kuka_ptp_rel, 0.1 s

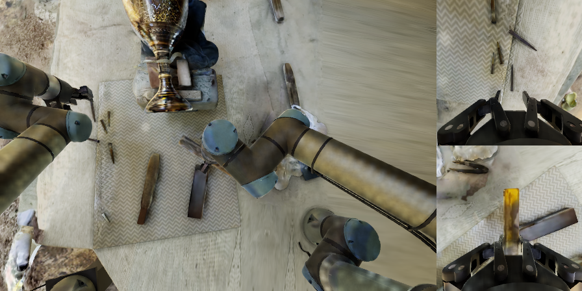R joints 123 -78 110 -122 -91 -12, 363 -82 112, 0 -1 -100, -72 69 -1, 39. L joints 68 -60 95 -138 -90 -24, 687 346 71, 20 -7 -98, -4 100 -8, 56. Camera 267 -7 820, 18 -15 -97, -22 -97 11

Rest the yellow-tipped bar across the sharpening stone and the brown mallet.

R: PTP_REL {A1 4.05, A2 2.35, A3 -2.93, A4 0.43, A5 -0.22, A6 -1.51}
R: GRIP(0.0)
